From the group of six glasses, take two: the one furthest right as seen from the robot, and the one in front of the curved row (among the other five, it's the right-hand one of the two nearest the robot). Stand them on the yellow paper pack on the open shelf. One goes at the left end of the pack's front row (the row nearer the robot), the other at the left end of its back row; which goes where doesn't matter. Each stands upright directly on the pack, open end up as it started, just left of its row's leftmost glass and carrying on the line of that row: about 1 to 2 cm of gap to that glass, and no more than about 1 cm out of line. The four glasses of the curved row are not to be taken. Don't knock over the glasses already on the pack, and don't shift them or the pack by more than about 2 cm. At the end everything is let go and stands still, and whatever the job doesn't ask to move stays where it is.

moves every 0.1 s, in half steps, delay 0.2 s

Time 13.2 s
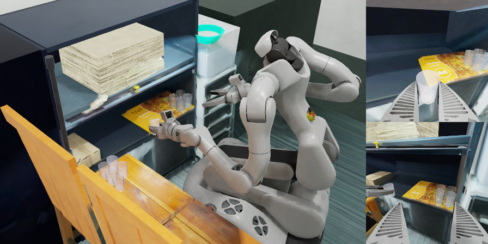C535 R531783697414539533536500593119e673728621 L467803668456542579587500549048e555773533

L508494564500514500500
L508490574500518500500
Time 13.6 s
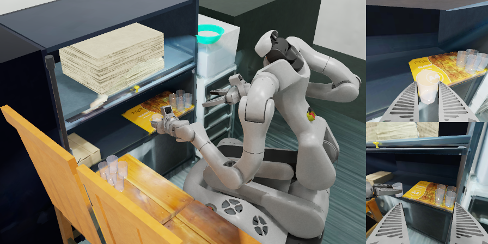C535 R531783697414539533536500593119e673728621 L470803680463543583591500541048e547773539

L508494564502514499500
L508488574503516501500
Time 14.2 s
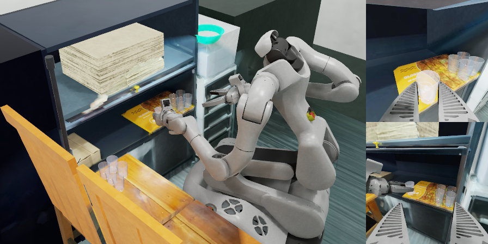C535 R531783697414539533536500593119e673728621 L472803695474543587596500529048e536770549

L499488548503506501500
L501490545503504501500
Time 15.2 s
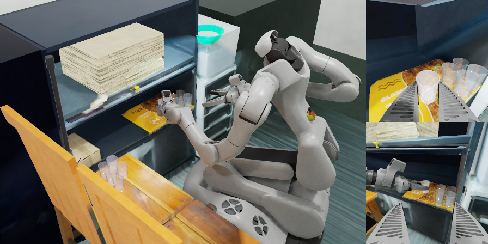C535 R531783697414539533536500593119e673728621 L474804717481543588598500521048e528765565

L502494516
L500496515
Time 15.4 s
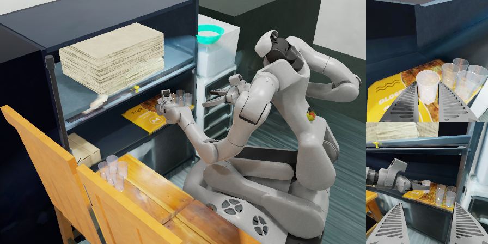C535 R531783697414539533536500593119e673728621 L475804718481543588598500521048e527765566

L502496516
L501496514
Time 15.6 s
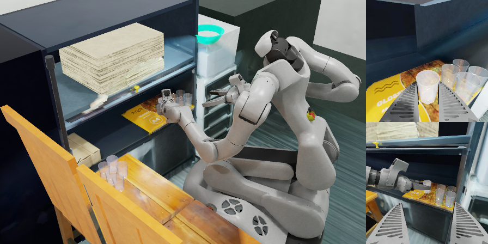C535 R531783697414539533536500593119e673728621 L475804720482543588598500521048e527765567

L500494511
L498494507
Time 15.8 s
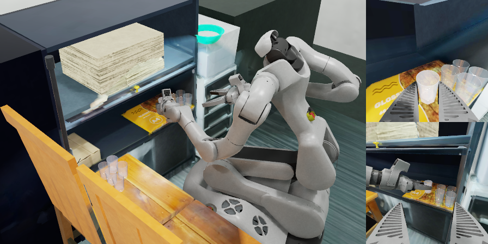C535 R531783697414539533536500593119e673728621 L475804720482543589598500521048e527765568

L500496504
L499496503
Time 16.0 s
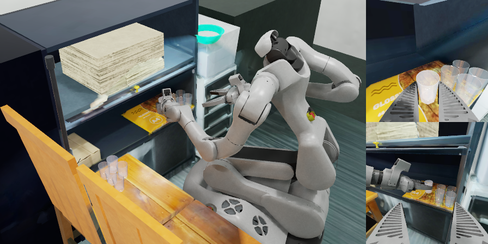C535 R531783697414539533536500593119e673728621 L475804721482543589598499521048e527764569

L499496503
L499496503
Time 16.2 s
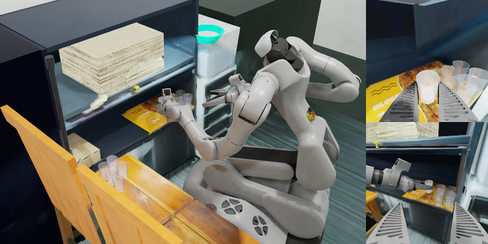C535 R531783697414539533536500593119e673728621 L475804722482543589598500521048e527764569

L499496503
hold
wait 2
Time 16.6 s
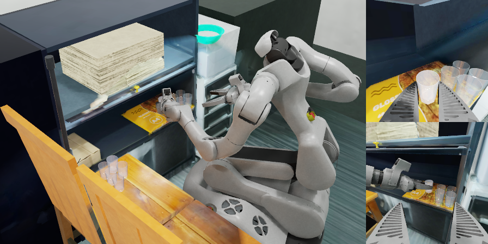C535 R531783697414539533536500593119e673728621 L475803722482542589598500521048e527764569

hold
L503502501
L506506504
L508510503
L508512503
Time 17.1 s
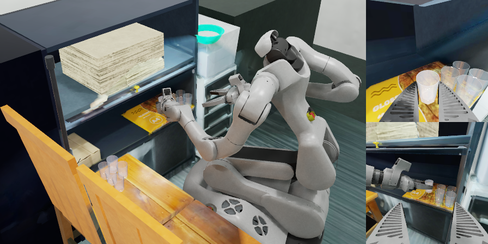C535 R531783697414539533536500593119e673728621 L475803722481542589598500521048e527764569

L507510502
L508508503
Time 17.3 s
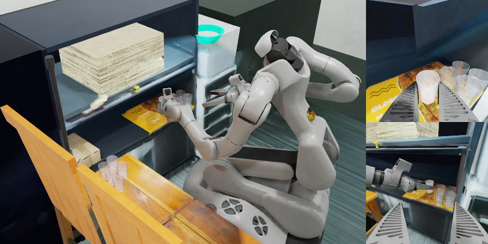C535 R531783697414539533536500593119e673728621 L476804723481542589598500521048e527764570

L508510503
L510512503
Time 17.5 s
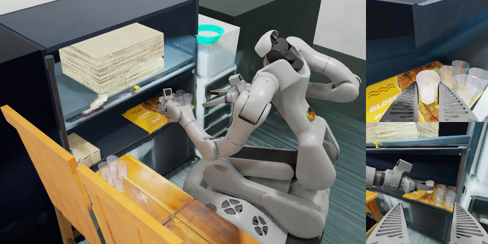C535 R531783697414539533536500593119e673728621 L476804723481542589598500521048e527764570

L510514503
L507510502
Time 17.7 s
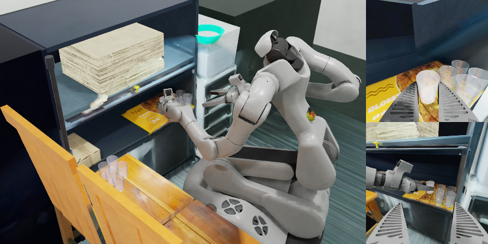C535 R531783697414539533536500593119e673728621 L477805724481542589598500521048e528764570

L504508500
L504508499
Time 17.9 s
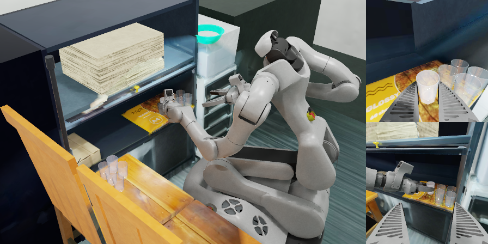C535 R531783697414539533536500593119e673728621 L477806724481542589598500521048e528764570

L504510499
L502510499
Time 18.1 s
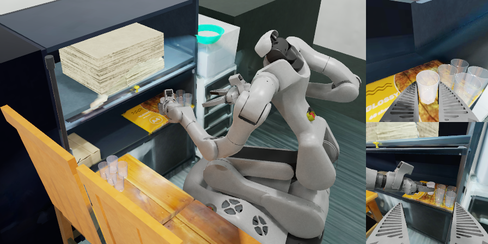C535 R531783697414539533536500593119e673728621 L477806724481542589598500521048e528765570

L502508499
L502506499
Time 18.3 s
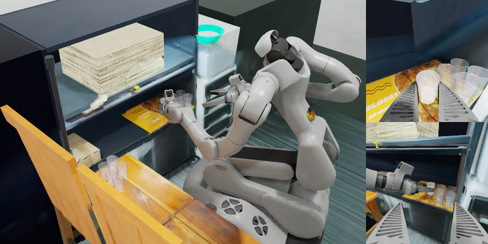C535 R531783697414539533536500593119e673728621 L477807724481542589598500521048e528765570

L502504499500500500514
L502504499500500500509
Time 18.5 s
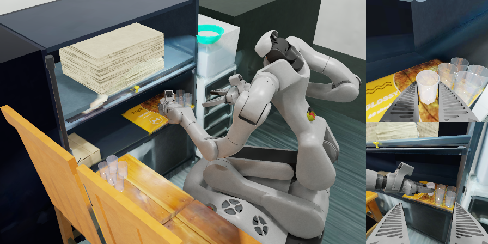C535 R531783697414539533536500593119e673728621 L477807724481542589598500521048e528765570

L504504499
L504506499
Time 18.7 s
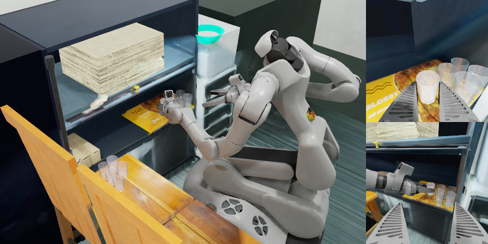C535 R531783697414539533536500593119e673728621 L477807724481542589598500521055e528765570

L504506499
L501504497
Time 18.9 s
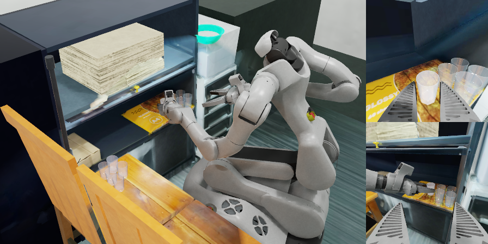C535 R531783697414539533536500593119e673728621 L477807724481542589598500521057e528765570

L501504497
L504504499
L504504499
L501506497
L501506497
L504504499
L504504499
L501504497
L501506497
L503506497
L504504499
L502504499
L501504497
L501504497
L501504497
L502504499
L502504499
L501504497
L501502497
hold
L502504499
L502504499
L501502497
L501504497
L501504497
L505494481
L511484461
L511484440497498499500
L511484429497496497500
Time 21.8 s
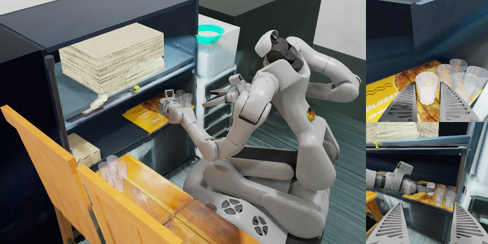C535 R531783697414539533536500593119e673728621 L478805723481541589598501520057e529766568

L512484427499494496500
L510496455
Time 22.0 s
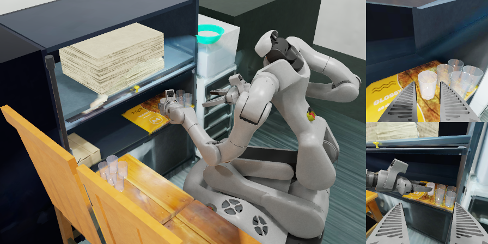C535 R531783697414539533536500593119e673728621 L479802717480541589598501521057e531767564

L503506454497490497500
L494504436497482497500
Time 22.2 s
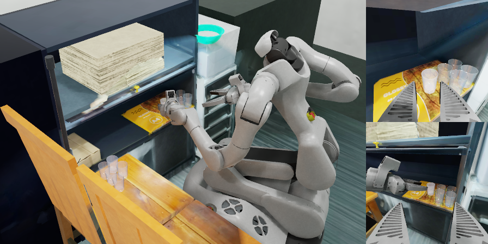C535 R531783697414539533536500593119e673728621 L479800711478541589597501523057e534769559

L493504423497478497500
L500512451499488496500
